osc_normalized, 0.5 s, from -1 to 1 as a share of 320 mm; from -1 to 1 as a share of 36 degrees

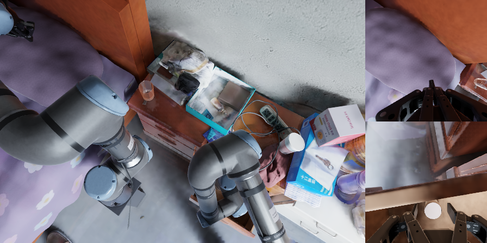R 301 -47 -324, 2 14 -99, 99 -14 0, 69. L 272 806 362, 20 11 -97, 59 -81 3, 0. Camera 65 1 1072, 31 20 -93, 54 -84 0

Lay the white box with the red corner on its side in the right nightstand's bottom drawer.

[-0.019, 0.010, 0.198, -0.093, -0.119, 0.075, -1.00, 0.000, 0.000, 0.000, 0.000, 0.000, 0.000, 1.00]
